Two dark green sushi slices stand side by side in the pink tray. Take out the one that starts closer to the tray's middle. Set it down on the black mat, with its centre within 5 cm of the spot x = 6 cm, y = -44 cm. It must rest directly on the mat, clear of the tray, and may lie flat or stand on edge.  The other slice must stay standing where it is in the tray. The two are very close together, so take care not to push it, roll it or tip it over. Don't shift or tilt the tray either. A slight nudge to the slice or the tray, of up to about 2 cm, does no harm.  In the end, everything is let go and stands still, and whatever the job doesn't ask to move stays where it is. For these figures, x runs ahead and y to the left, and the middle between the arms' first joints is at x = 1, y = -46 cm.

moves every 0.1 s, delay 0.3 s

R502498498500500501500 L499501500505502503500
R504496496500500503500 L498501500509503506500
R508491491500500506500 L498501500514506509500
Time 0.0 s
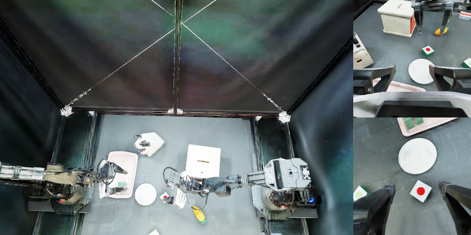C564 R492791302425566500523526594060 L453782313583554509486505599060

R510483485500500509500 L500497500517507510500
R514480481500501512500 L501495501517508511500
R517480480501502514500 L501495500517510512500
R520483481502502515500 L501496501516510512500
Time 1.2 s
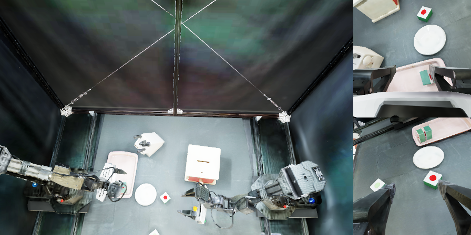C564 R509785291407535509518524595060 L448788314557580519527460588060

R510507498503501505500 L501499500507514512500
R506505499 L501500501506514512500
R504504499 L501500501505514512500
R502502499 L501500501503515512500
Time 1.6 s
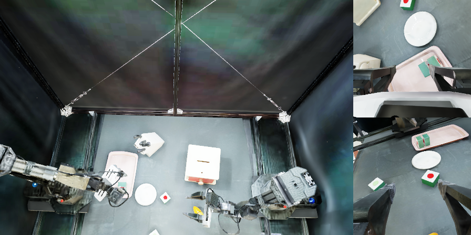C564 R514788289404523513518520596060 L446790313545587518551458575060

R502502499 L501500501503516512500
R502503499 L501500500502516511500
R502503499 L501500500501516511500
R502503499 L501501500500516510500
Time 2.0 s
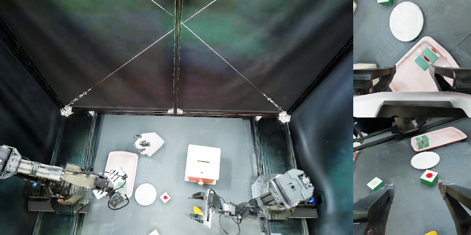C564 R515788289403521514518519597060 L444793313532593516572465560060

R502502499 L501502500499516510500
R502502499 L501502500498517510500
R502502499 L501502500498517510500
R502502499 L501501500497516509500
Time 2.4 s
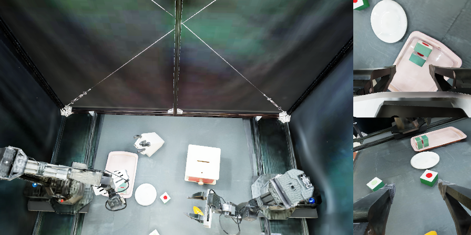C564 R515788290403521514519519596060 L443795313520597512588477541060

R502502499 L501502500497516508500
R502502499 L502499500497511505500
R502502499 L502500501497511505500
R502502499 L502500501496513505500
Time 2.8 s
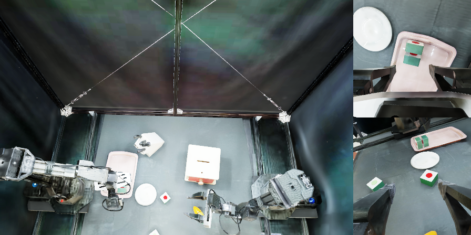C564 R515788290403521514519519596060 L441798313507600506598492519060

R502502499 L502499501496510504500
R502502499 L503497500498504501500
R502502499 L504495500
R501502499 L505495500
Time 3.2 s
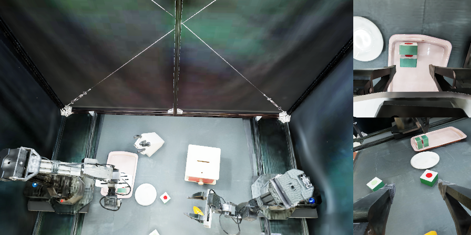C564 R515788290403521514519519596060 L440800313499600501600501503060

R501502498 L505495500
L505495500
L505494500
L505494500
L504495500
L504496500
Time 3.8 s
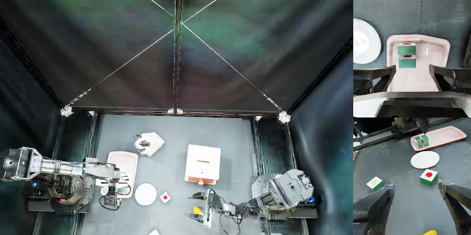C564 R515789289403521514518519596060 L440800313497600500600503501060

L504496500
L502497500
L503496500
L502497500
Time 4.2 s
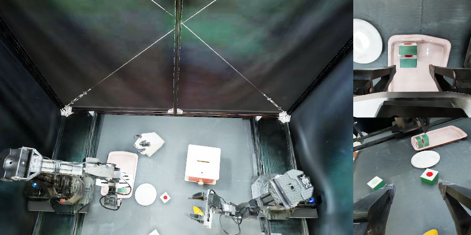C564 R515789289403521514518519596060 L440800313498600500600502501060

L503497500
L502497500
L502497500
L502497500
L502497500
L502497500
L502497500
L501498500
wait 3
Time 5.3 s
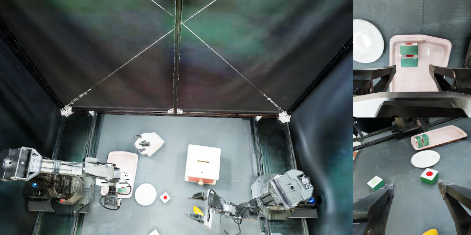C564 R515789289403521514518519596060 L441799313499600500600501501060

L500509502
L500517503
L498517503
L494520502
L494520501
L493520501
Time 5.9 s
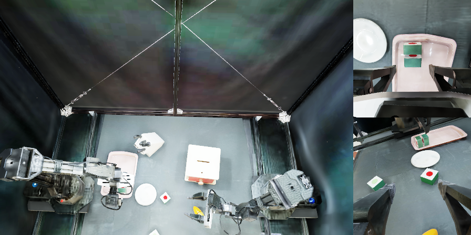C564 R515789289403521514518519596060 L443801313501600500600499501060

L492518500
L492516500
L492515500500500503500
L492515500
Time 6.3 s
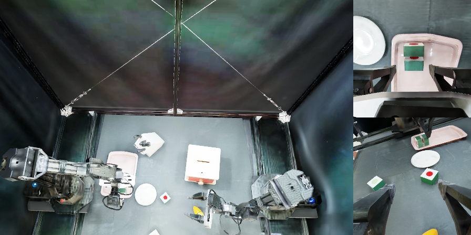C564 R515789289403521514518519596060 L443806314501600500600499501060

L492513500
L491511500
L492510500
L491508500500500503460
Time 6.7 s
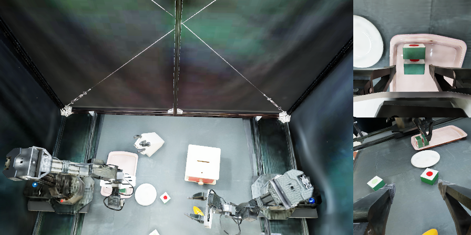C564 R515789289403521514518519596060 L443809314501600500600499501060

L492507500500500502460
L491506500500500502473
L492506500500500502484
L491506500500500503484
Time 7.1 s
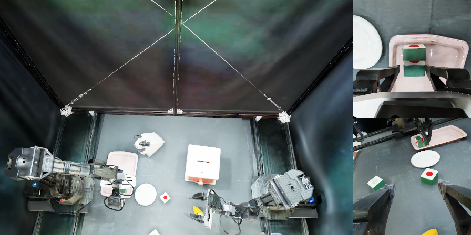C564 R515789289403521514518519596060 L443810314501600500600499501041

L491506500500500503484
L491506500
L491506500
L491506500
L491506500
L493505500
L493504500
L493505500
L493504500
L493504500
L493504500
L493505500
L493505500
L493504500
L493504500
L493498501
L493493501
L496483502
L503474502
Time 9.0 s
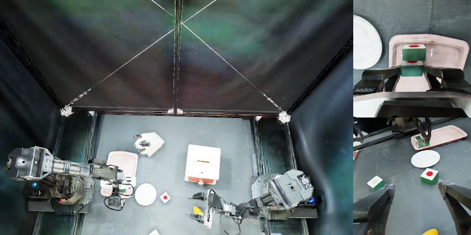C564 R515789289403521514518519596060 L443810314501600500600499501036

L512470503
L517470503
L514479502
L510488501
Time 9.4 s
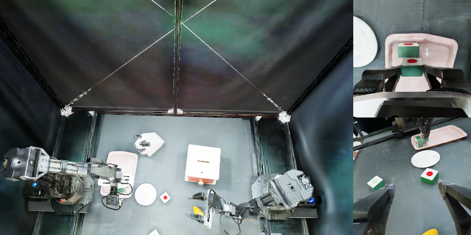C564 R515789289403521514518519596060 L441806314497600500600503501036

L507493501
L507494501
L507494501
L506495501
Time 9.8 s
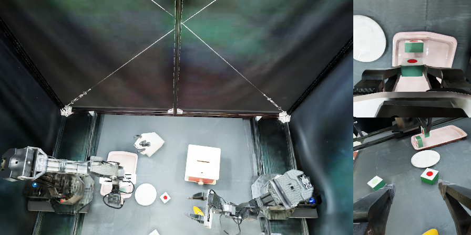C564 R515789289403521514518519596060 L443801314496600500600504501036

L506495500
L506495500
L506495500
L506495500
L506495500
L505496500
L503497500
L502498500
hold
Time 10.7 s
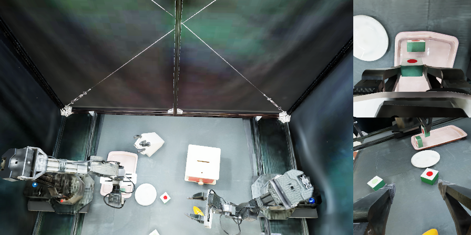C564 R515789289403521514518519596060 L444800315498600500600502501036

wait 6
L514498501
L529495502
L525497502
L526499502
L533499502
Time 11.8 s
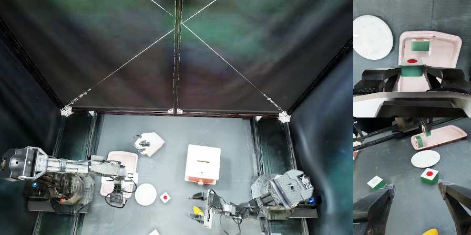C564 R515789289403521514518519596060 L448799315499600500600501501036

L537499502
L539500501
L540501501
L539502500
